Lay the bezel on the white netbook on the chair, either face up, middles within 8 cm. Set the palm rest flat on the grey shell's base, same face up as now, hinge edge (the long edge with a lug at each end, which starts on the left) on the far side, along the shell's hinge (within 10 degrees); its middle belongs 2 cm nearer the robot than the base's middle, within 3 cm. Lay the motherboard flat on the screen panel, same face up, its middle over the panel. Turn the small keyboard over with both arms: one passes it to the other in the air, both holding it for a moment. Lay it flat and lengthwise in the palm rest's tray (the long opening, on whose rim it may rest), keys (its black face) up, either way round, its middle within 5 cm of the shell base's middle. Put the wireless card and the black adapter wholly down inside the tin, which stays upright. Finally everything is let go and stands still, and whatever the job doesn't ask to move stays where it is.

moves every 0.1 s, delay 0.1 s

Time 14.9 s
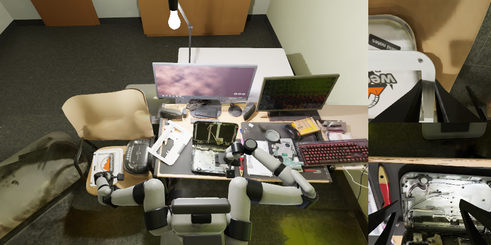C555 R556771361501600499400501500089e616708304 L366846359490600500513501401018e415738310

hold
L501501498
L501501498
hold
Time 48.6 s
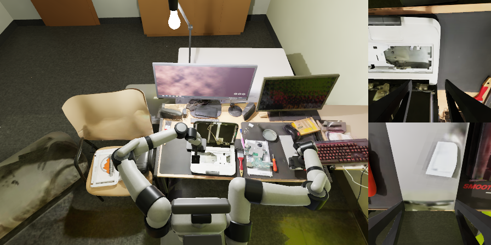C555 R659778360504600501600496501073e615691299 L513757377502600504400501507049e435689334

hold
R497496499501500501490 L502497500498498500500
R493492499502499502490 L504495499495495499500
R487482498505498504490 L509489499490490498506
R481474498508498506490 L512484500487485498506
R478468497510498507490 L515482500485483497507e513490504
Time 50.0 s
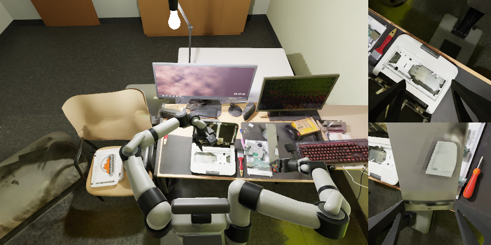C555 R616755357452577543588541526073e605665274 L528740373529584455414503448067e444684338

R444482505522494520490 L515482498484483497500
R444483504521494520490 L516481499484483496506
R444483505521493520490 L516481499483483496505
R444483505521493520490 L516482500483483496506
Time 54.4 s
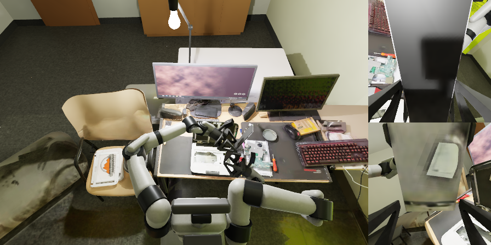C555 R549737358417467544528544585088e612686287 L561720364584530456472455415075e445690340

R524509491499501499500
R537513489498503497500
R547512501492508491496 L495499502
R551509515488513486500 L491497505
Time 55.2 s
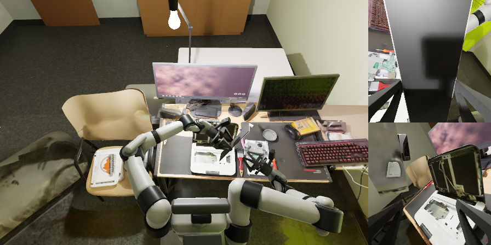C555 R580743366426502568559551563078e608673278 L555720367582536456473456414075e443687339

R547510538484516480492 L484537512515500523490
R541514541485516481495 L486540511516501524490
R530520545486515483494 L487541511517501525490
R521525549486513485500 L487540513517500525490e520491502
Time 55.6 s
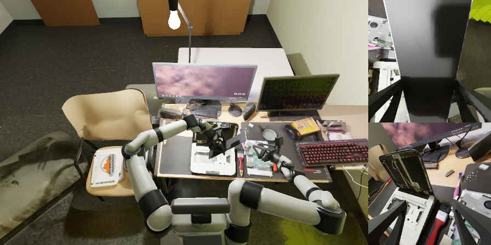C555 R599747383450536579584541535067e608672280 L548736371565568466485468407075e448680338

R513531553487512486493 L486539512517500525490e523494503
R511536556487513486495 L486540511517501524490
R507538557487512486494 L486541512518501525490
R504536557487511487500 L486539514518500525490
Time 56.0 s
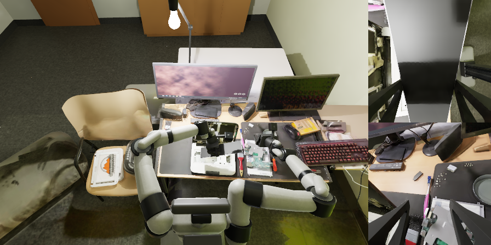C555 R607759409480561576597522508058e612687297 L541754376531594488493489401075e459678339

R503533553488511488494 L489538511516501522490
R502530549490510489500 L490537510514501519490
R499524540492507492500 L493537507509500513490
R498516534494506493500 L497537504505500507490
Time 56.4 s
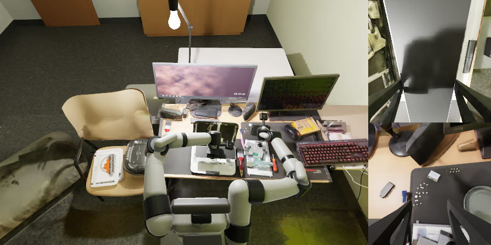C555 R610771426500573568599507493053e609704315 L537767379506600504492505400075e470679341

R498507523496504495500 L497534501502500503490e504528509
R500503515498503497500 L497529502e500526508
R500501507 L499520501
R504499502e496494505 L499514502
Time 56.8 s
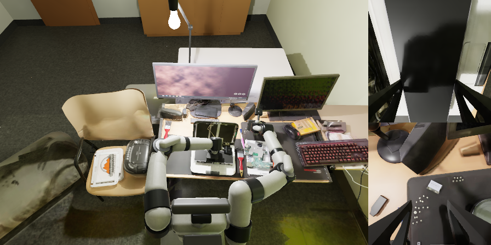C555 R609774435507576564599502488053e602710326 L536781379502600506492506401075e472688344

R503499500e497493502 L498507503
R501497502 L498503504
R500497502 L497502503
R501498502 L497502503
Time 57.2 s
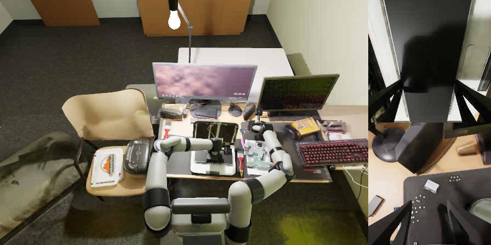C555 R610774434508577564599499488053e601709326 L536782380502600507492507401075e473690345

L497502503
L497502503
L498501502
hold
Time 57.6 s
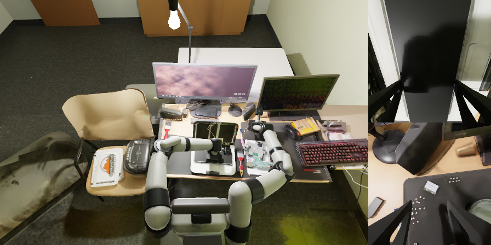C555 R610774434509576564599500487053e601709326 L536782380501600507492507401075e473690345

hold
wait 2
Re504514497
Re505528494
R500506495e503536493
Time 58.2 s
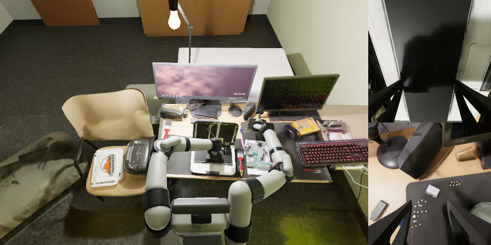C555 R610770436508575566599502487053e602711326 L536782380501600507492508401075e473690345

R500514492497500499500e499541494
R500513493497500498500e495544496
R500507494498499498500e490544497
R502505494e486546498
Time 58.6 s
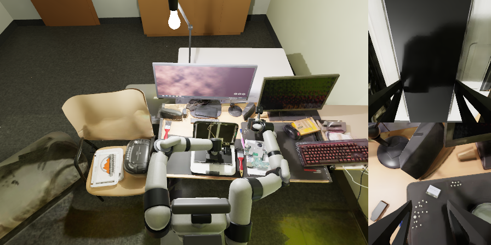C555 R609772437508575565599501488053e601723325 L536782380501600507492508401075e473690345

R507507492
R510505492499503499500
R511499494e494518498
R510497497
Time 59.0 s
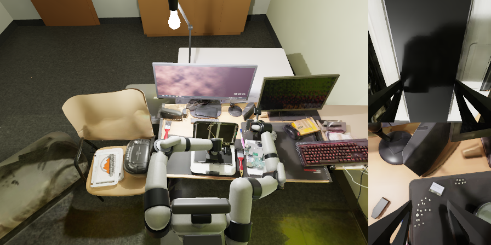C555 R608774435507576565599500488053e599730325 L536782380501600507492508401075e473690345

R505498499
R503500499
R503499499
R502498499
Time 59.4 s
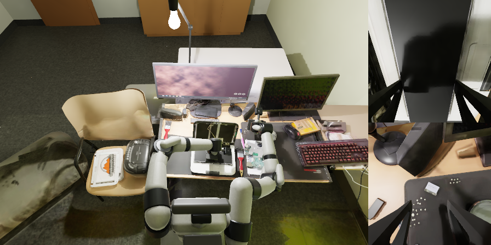C555 R610774435509576564599499487053e598733325 L536782380501600507492508401075e473690345

hold
hold
hold
hold
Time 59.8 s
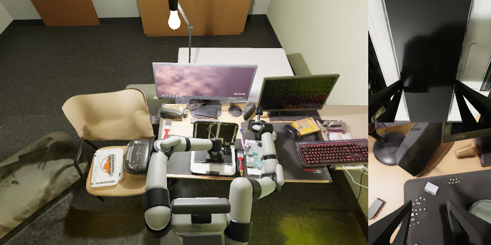C555 R610773435509576565599499487053e598733325 L536782380501600507492508401075e473690345

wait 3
L500502501
L501504501
R501503503500503500500 L501505501
R501505505500507500500 L502505501
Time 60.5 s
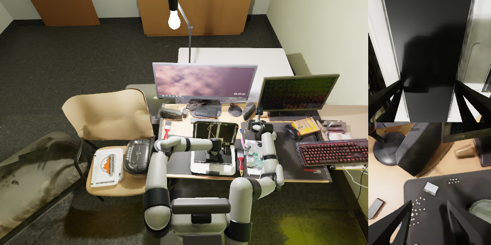C555 R610773435509576565599500486053e597734325 L535783381501600507493507401075e473691345

R503510509501515500500e468523517 L501503501500500500514
R504513513502521499500e441535528 L501501500500500500510
R496521514501521501500 L501494500500500500507
R485530514500518504500 L501489500
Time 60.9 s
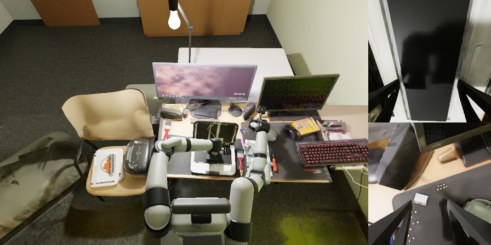C555 R615775439527573563593498463053e584741332 L536784381501600507493507401085e473691345

R491523514501511502500 L496477498
R497512514502505500500 L492466496
R503508510e490489511 L476459494
R503510506e489492509 L464456492
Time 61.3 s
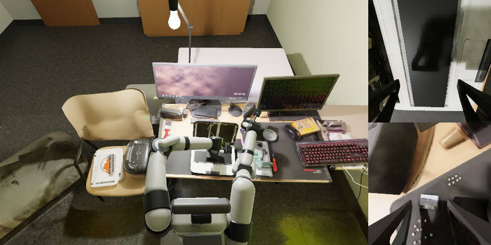C555 R614787442534574557587499450053e571741339 L533773379502600508491508401084e468683342

R497510505 L459457491
R496508504 L462458493e462470478
R498504503 L470465492e469477480
R499502501e491499504 L475473495
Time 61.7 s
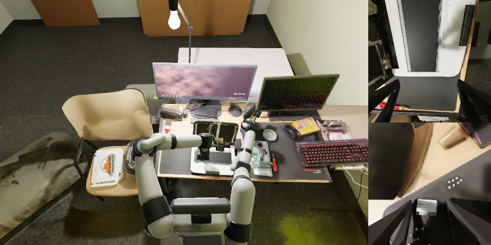C555 R614789444534574558586500450053e568739341 L519757375502600508492508401084e456672335

R499502500e488499504 L483482496
R497502501 L491487497
R496501502 L497494497
R497501502 L500497497
